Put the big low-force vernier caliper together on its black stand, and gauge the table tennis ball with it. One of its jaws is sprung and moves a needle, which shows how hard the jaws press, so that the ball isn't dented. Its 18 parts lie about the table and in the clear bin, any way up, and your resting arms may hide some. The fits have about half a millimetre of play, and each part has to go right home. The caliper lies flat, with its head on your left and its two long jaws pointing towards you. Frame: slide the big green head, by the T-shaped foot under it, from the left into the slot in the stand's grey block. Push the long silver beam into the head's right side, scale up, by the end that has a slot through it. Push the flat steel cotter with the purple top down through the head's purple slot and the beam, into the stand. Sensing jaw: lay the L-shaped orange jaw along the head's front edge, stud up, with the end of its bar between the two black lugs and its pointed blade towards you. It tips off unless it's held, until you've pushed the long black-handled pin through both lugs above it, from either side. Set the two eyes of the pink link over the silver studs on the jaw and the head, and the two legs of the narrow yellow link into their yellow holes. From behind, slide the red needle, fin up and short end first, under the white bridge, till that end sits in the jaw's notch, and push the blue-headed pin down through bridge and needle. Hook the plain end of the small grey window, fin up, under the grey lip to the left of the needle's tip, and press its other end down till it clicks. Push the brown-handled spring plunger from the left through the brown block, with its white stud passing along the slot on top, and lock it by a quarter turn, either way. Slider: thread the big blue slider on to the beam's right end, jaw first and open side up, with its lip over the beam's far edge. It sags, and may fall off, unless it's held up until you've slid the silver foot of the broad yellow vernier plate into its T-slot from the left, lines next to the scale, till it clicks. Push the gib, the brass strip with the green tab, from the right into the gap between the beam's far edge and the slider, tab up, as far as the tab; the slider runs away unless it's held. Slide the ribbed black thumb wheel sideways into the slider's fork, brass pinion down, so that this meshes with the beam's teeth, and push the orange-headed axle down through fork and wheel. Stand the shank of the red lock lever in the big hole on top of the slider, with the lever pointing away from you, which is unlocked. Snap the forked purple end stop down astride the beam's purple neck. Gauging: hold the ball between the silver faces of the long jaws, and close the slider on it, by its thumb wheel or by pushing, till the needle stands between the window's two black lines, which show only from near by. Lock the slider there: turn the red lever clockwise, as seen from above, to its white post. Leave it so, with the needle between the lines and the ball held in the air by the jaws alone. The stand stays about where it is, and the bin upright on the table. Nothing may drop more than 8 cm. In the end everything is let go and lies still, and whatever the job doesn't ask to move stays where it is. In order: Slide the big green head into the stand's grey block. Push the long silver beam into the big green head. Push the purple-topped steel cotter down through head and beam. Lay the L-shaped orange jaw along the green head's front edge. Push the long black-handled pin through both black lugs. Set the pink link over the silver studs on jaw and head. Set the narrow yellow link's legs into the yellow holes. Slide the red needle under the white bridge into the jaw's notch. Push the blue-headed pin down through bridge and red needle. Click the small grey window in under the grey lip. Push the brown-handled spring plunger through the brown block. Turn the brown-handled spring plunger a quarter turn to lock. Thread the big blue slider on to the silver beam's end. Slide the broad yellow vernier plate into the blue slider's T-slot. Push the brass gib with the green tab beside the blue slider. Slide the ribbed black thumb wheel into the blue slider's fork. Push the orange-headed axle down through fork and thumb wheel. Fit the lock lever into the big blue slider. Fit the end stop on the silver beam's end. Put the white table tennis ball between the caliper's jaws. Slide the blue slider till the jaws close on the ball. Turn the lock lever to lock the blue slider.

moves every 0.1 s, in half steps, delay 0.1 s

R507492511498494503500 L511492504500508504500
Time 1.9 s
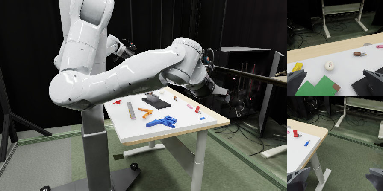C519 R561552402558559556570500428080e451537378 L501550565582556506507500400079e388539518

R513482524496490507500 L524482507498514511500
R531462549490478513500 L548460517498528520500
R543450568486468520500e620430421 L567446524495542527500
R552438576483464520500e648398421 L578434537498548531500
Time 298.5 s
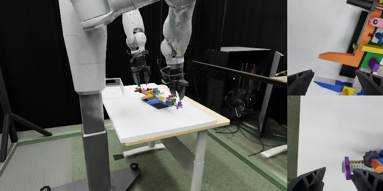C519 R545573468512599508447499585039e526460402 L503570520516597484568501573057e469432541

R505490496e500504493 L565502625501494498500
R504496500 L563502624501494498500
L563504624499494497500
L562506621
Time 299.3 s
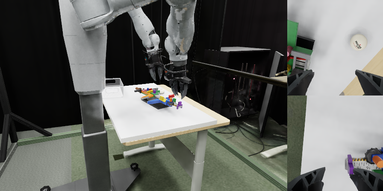C519 R546571468509599507447499585039e526460401 L526573563519597483564500577057e472446552

L520570552500498500500
L518570539
L507554520
L500538507
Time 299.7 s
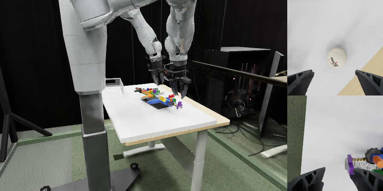C519 R546571468509599507447499585039e526460401 L531586573520597484563500577057e475461555

L500518500
L498508499
hold
hold
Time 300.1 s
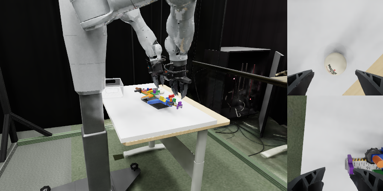C519 R546571468509599507447499585039e526460401 L531589573520597484563500578057e476465555

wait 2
L504516498
L508530495
L510542492
L512546491
L507536492
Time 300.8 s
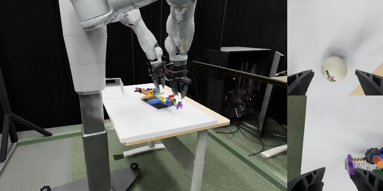C519 R546571468509599507447499585039e526460401 L533595572520597484563500578057e477470555

L503526495
L502512497500500500495
L500504496500500500495
L501500498500500500495
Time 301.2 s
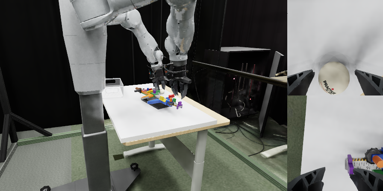C519 R546571468509599507447499585039e526460401 L533599572520597484563500578055e478475554

L501500498500500500495
hold
hold
hold
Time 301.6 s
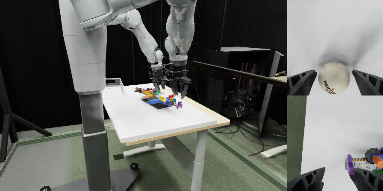C519 R546571468509599507447499585039e526460401 L533599572520597484563500578049e478475554

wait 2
L501500498500502500495
L500500500500502500495
L500500500500500500495
L498500499500500500495
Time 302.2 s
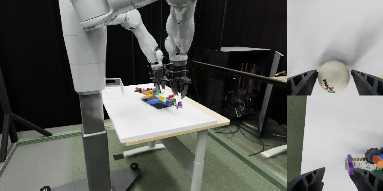C519 R546571468509599507447499585039e526460401 L534599571520597484563500578044e478475554

L498500499500500500495
L498500499500500500495
L500498500500500500495
L500498500500500500495
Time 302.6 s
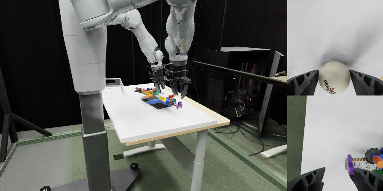C519 R546571468509599507447499585039e526460401 L533600571520597484563500578039e478475554

L500500500500500500495
L499500502500500500495
L499500502500500500508
hold
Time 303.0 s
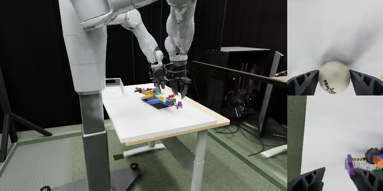C519 R546571468509599507447499585039e526460401 L533599571520597484563500578039e478474554

hold
hold
R498502503502512501500 L500484500
R496502507502522504500 L500468500
R492502516505540508500 L495434492500502500500
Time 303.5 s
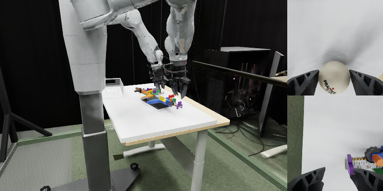C519 R545572468508599507454498589039e526460401 L534597571521596484563500578039e478470554

R491502523505558510500 L489410484
R486502527506568513461 L493398477500504500500
R487504529507572516461e507540500 L490398473
R487504529506574517475e508546498 L485412463500506500500
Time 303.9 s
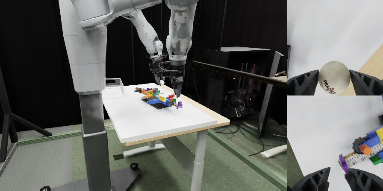C519 R543572472504600508496492600016e527463403 L532580567520597483565500576039e475456553

R482506529505576519494 L482426456502506501500e486422466
R485506528501570517500 L476448443502508501500e490434462
R487506525501564514500 L472460434500510500500
R490508520500548512500e502538504 L463480415500512500500
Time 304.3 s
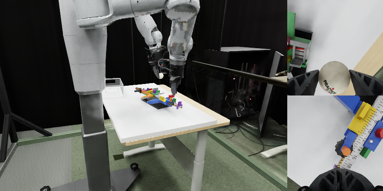C519 R540573478496599510550493586000e528471404 L528567557519597482568500573039e472441547

R492512516499536509500e502536501 L461490397500514500500
R494520510501520505500 L452496382499516502500
R497524505501506503500 L452498378499518502500
R497514501 L450500377499518502500
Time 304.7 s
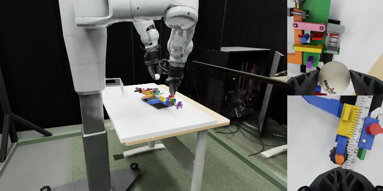C519 R539575480493599512568496573000e528476404 L520565536517597481575499566039e471433540

R499504502 L453502383500516500500
L456514399499514502500e514492453
L462524412499514502500e523504458
L470546430499510502500
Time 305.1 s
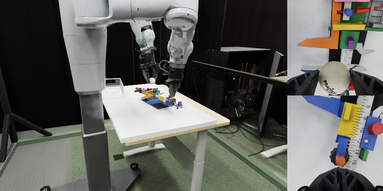C519 R539577480493599511569497573000e528477405 L512567515516597479581499558039e473430531

L472564441499508502500
L475570457499506502500
L479568464499506502500
L489552479
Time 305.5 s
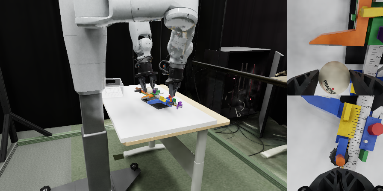C519 R539576480493599511569497573000e528477405 L508579504515597479584499554039e480438527

L493536491
L498516499
L499506502
hold
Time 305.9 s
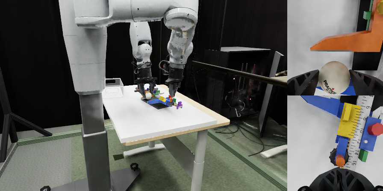C519 R539576480493599512569497573000e528477405 L507585502514597478585500553039e484444527

hold
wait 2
R499512502 L496512502
R499522502 L496522502
R496528500 L495524504
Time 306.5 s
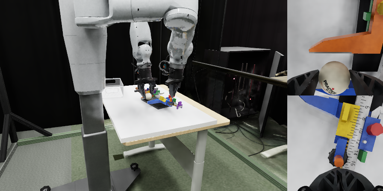C519 R539578481493599512569496572000e528478405 L507586503514597478585500553039e485445527

R496528500 L497524505
R498518499 L498514503
R499508497 L500504500
hold
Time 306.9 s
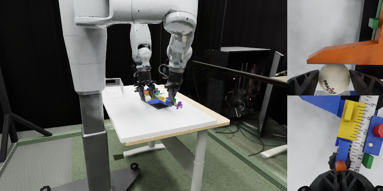C519 R539582481493599512569497572000e529480407 L506590503514597478585500553039e486448527

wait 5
R498500503 L498500503
R495500509 L497500505
R492500514 L495500509
R489498519 L494500510
R487498522 L495500509
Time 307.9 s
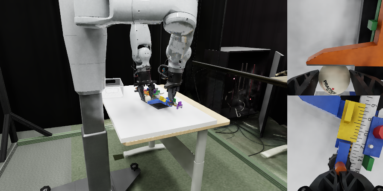C519 R538582482493599511569497573000e529481408 L506590504514597478585500552039e486448527

R486498524 L496500507
R488496521 L497500505
R488496521 L497500505
R490496517 L498500503
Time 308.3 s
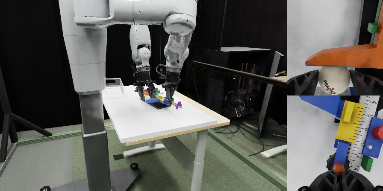C519 R536582485493599511569497573000e529481410 L505590505514597478585500552039e486448528

R491498515 L498500503
R493498512
R494498510
R495496509
